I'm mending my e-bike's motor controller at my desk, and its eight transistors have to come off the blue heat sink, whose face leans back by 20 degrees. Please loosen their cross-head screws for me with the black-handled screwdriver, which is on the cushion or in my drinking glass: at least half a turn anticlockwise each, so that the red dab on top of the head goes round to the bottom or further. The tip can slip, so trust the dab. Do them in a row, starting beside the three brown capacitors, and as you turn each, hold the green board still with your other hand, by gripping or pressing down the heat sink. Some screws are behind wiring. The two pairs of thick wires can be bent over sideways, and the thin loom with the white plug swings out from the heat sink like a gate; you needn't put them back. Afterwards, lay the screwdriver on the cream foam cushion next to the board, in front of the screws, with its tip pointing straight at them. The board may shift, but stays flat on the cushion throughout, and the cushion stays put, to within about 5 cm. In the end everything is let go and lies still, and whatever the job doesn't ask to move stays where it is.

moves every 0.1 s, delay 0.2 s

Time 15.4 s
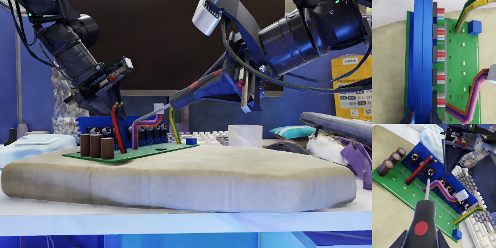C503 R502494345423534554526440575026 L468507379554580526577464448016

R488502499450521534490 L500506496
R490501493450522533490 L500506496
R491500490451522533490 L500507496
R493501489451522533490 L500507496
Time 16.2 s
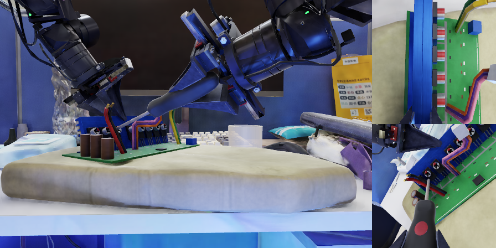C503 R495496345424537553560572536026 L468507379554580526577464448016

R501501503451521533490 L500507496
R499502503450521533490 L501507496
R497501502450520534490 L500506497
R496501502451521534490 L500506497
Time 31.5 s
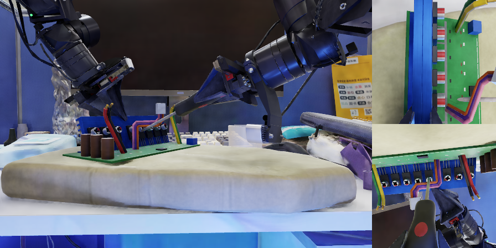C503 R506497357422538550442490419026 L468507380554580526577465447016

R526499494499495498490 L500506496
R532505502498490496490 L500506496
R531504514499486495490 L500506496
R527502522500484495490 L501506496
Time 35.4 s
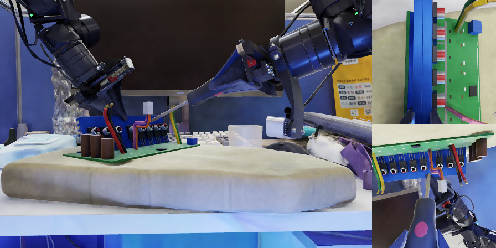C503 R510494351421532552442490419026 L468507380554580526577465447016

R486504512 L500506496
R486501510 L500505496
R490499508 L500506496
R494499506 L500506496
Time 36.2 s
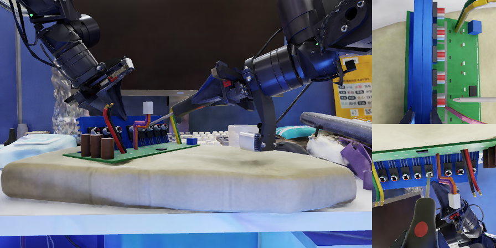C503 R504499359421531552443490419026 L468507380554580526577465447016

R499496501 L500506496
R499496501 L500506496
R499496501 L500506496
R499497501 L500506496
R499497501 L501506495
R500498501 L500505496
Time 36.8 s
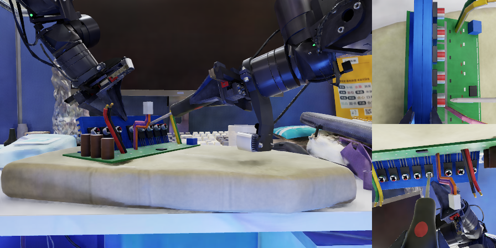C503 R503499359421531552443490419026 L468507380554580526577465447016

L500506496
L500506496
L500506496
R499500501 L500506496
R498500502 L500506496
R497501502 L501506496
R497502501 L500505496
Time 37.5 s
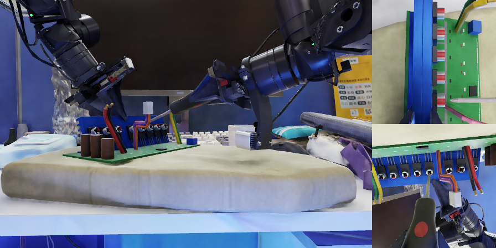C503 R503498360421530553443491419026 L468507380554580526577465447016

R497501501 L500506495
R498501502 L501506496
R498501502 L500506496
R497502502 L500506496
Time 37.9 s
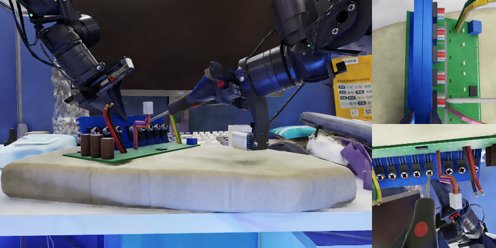C503 R502498360421530553443491419026 L468507380554580526577465447016

R496502503 L500506496
R496502503499499500490 L500506496
R496502501517492488490 L500505496
R495503500535486477490 L500505496
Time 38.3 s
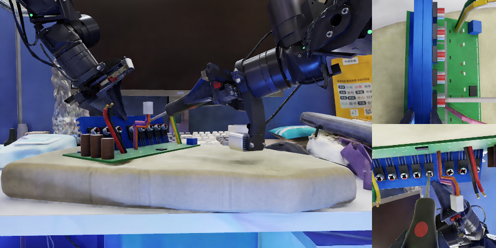C503 R501499361420530553443491419026 L468507380554580526577465447016

R495503500563474457490 L500506495
R496502499583464442490 L501506495
R497503499602456429490 L501506495
R497505499613452422490 L502505495
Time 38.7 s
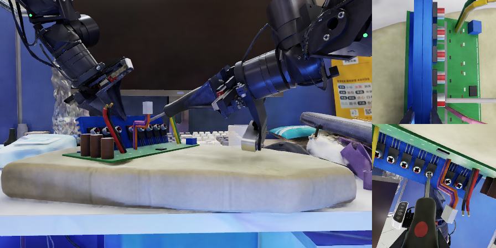C503 R501498362419531549470550419026 L468507380554580526577464447016

R498505499620449417490 L502505495
R498504500627446413490 L502506495
R499503501633443409490 L502505495
R499502502639440405490 L502505495
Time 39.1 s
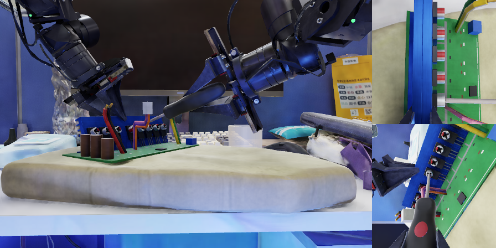C503 R500498361421538548555578530026 L468507380554580526577464447016

R498501502644438401490 L502505495
R498500502649436398490 L502506495
R497500501640439404490 L502505495
R496499500632443409490 L502505495
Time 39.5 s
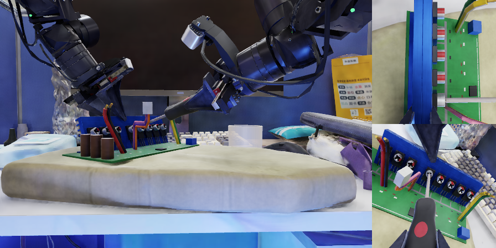C503 R500498361425538554523437575026 L468507380554580526577465448016

R502497497590462438490 L502505495
R507496494549481467490 L502505495
R511497493498502502490 L502506495
R511496493465515524490 L501506495
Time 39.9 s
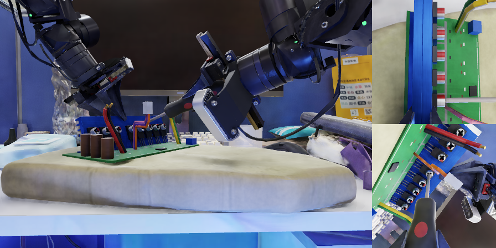C503 R500499361424532556442428462026 L468507380554580526577465447016

R511498499450521534490 L501506495
R511502503446523536490 L501506495
R510502506444524537490 L501506495
R510500507445523538490 L502506495
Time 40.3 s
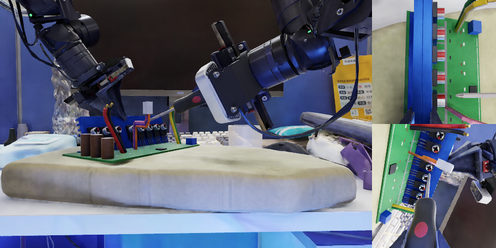C503 R504497360426533558459409500026 L468507380554580526577465447016

R506501503445523538490 L501506495
R502503499444522538490 L501505495
R498505496419533556490 L501506495
R498504496394545573490 L502506495
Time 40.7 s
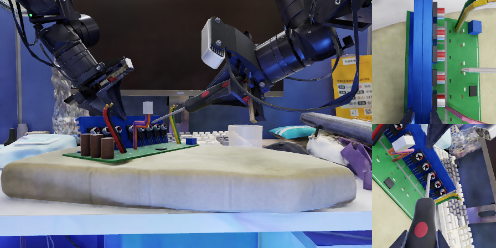C503 R508496363428538558512424564026 L468507380554580526577465447016

R498503495379551583490 L501506495
R498502495374553587490 L501506495
R498500497371555590490 L502506495
R497498498366557594490 L502506495
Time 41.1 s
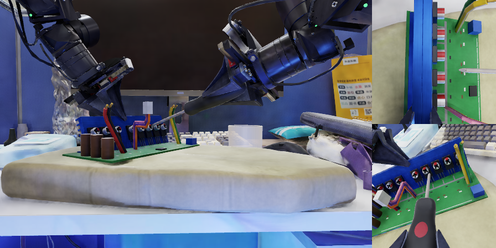C503 R508496364424541550564554554026 L468507380554580526577465447016

R497499500385549581490 L501506495
R496499501404540568490 L501506495
R495500502423533554490 L501506495
R496501503437527543490 L501506495
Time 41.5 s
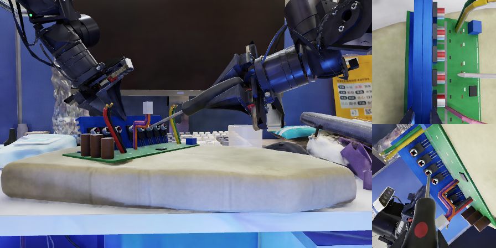C503 R508497364419532549482566427026 L468507380554580526577465447016

R498502502463516525490 L502506495
R500502501483507511490 L502506495
R501503500495502503490 L501506495
R501503499 L501506495
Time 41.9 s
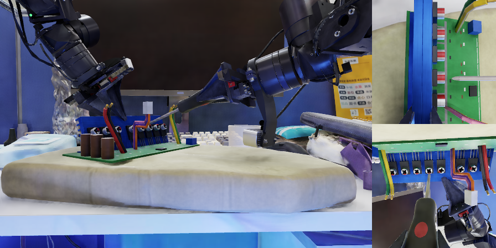C503 R506497364420529553443494418026 L468507380554580526577465447016

R501502499 L501506495
R501502499 L501506495
L501506495
L502505495
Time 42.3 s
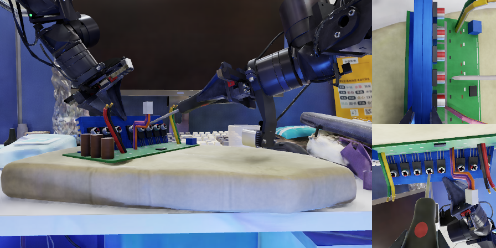C503 R506498364421530553442491419026 L468507380554580526577465447016

L502506495
L501506495
L501506495
R499501501 L501506495
R497502502 L502506495
R496502503 L501506495
R496500503 L501506495
R497498503 L501506495
R497498503 L501506495
R496499504 L501506495
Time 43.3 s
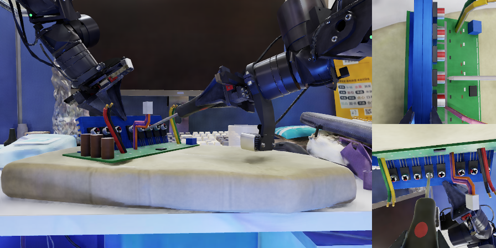C503 R506499365421530553442490419026 L468507380554580526577465447016

R496499504 L501506495
R495499504 L502506495
R494499505501499500490 L502505495
R492499504518492488490 L502506495
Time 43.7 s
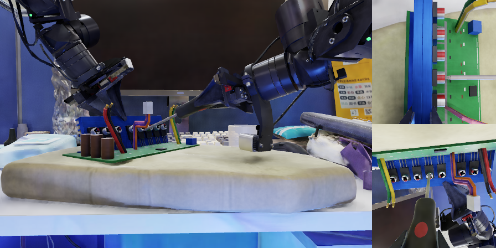C503 R505499365420530552443490419026 L468507380554580526577465448016

R490500502535486476490 L502506494
R491501501564473457490 L503506494
R492501500584464442490 L504506493
R493502499603455429490 L505506492498502502490
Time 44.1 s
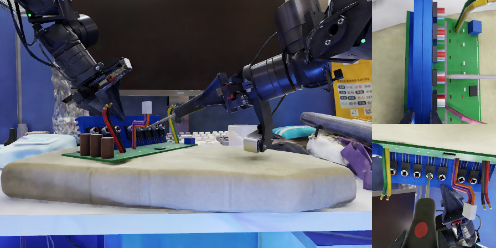C503 R505499367420531551454523414026 L467507380554580527578465449016

R494503498613451422490 L505506492498502501490
R495505498620448417490 L505506492498502501490
R495505498627445412490 L505506492498503501490
R496506499633443407490 L505506492498503501490
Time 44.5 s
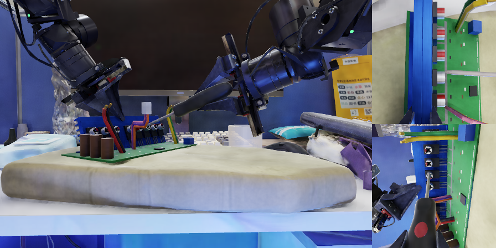C503 R504497368420535548538592496026 L467507381553580528579465449016

R497506500639441403490 L505505492498503501490
R497505501644439400490 L505505492498503501490
R498504502649437397490 L505505492498503501490
R497503502641440403490 L505505492498503502490
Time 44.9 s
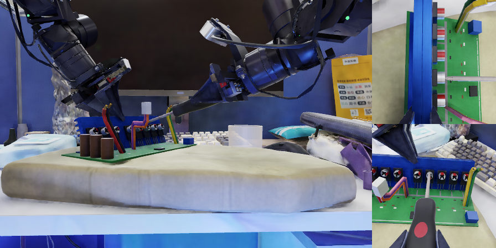C503 R503497366423537552545473585026 L467507381554580528579465449016

R496501501633443409490 L505505492498503501490
R500499497591462438490 L505506492498503501490
R506497494550480466490 L505506492498503502490
R509496493499502501490 L505505492498503502490
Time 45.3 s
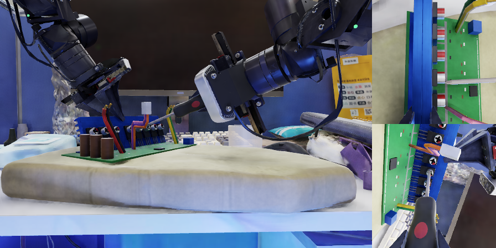C503 R504499366423533555451414483026 L467507381554580528579465449016

R510491495467515524490 L505506492497503501490
R509494500452521534490 L505506492497503501490
R510499505447523536490 L505506492497503501490
R509499508446524537490 L505506492498503501490
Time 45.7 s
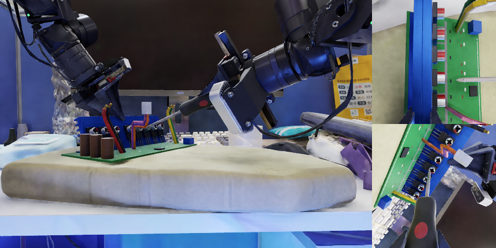C503 R507498364425533557450415483026 L467507381553580528579465449016

R508497508446523538490 L505506492498503501490
R504499504445523539490 L505506492498503501490
R501501501445523538490 L505506492497503501490
R498502498420533555490 L505506492497503501490
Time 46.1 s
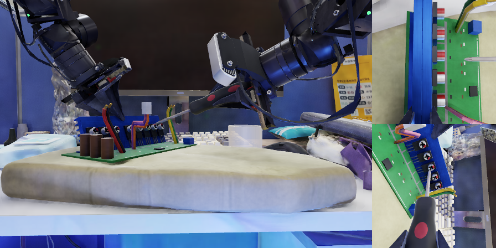C503 R511497368427537558497414552026 L467507381553580528579465449016

R497500498395545573490 L505506492497503501490
R497500497380552583490 L505506492498503501490
R497499497375554586490 L505506492498503501490
R497497498371556590490 L505506492498503501490
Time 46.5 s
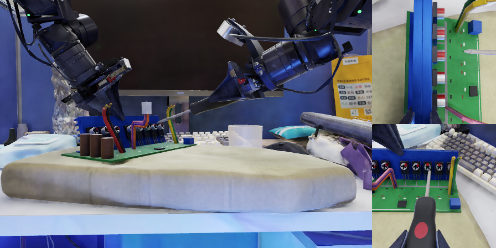C503 R511497369425541552562517577026 L467507381553580528579465449016

R496495499367558594490 L505506492497503501490
R496496501386549581490 L505506492497503501490
R495496503405541567490 L505506492497503501490
R494497504424533554490 L505506492498503501490
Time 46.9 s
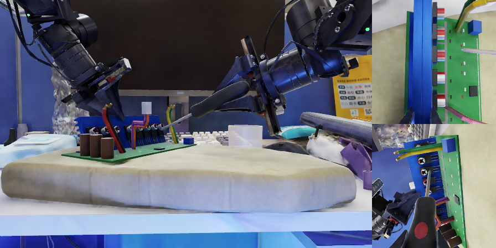C503 R512498369420536549508586450026 L467507381553580528579465449016

R495499505438528544490 L505506492498503501490
R497500503463517526490 L505506492498503501490
R499500502484507511490 L505506492497503501490
R500499501496502503490 L505506492497503501490
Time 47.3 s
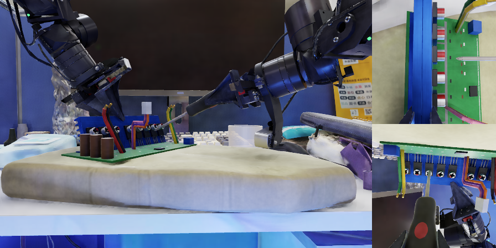C503 R510498369420531552445501416026 L467507381553580528579465449016

L505506492497503501490
L505506492498503501490
L505506492498503501490
L505506492498503501490
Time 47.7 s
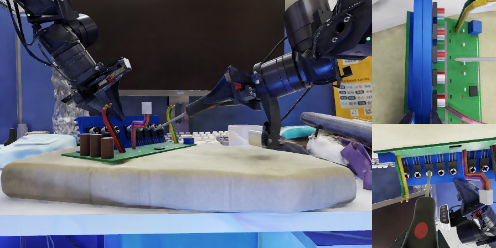C503 R510498369421531553442490419026 L467507381553580528579465449016

L505506492497503501490
R499498501 L505506492497503501490
R498497502501500500490 L505506492497503501490
R497496503502499500490 L505506492497503501490
R496497504 L505506492498502501490
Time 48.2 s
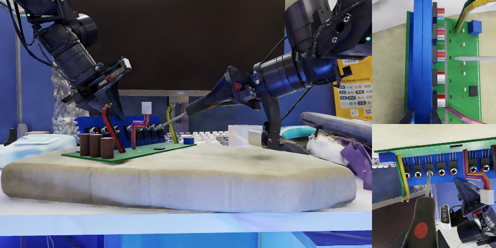C503 R510498370421530553442490419026 L467507381553580528579465449016

R495499504 L505506492498503501490
R495500503 L505506492497503501490
R496502502 L505506492497503501490
R497503502 L505506492497502501490
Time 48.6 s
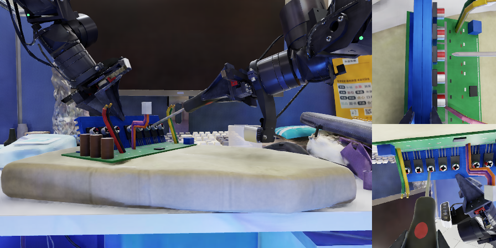C503 R508497371420529553443492419026 L467507381553580528579465449016

R497503502500499500490 L505506492497503501490
R497503502 L505506492497503501490
R497501502 L505506492497502501490
R496500502 L505506492498502501490
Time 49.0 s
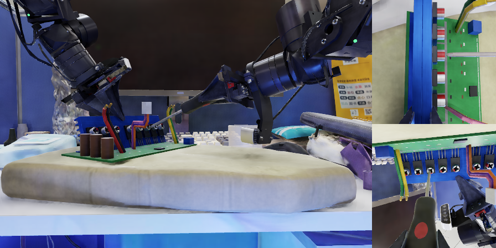C503 R507497372420530553443491418026 L467507381553580528579465449016

R495500502 L505506492498503501490
R494501503 L505506492497503501490
R494500503 L505505492497503501490
R494500502 L505506492497503501490
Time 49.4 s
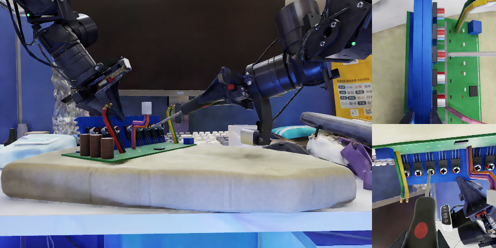C503 R507498373420529552443491418026 L467507381553580528579465449016

R494501501 L506506492498503501490
R495501500 L506506491498503501490
R494500500 L506506492498503501490
R495500501 L506506492497503501490
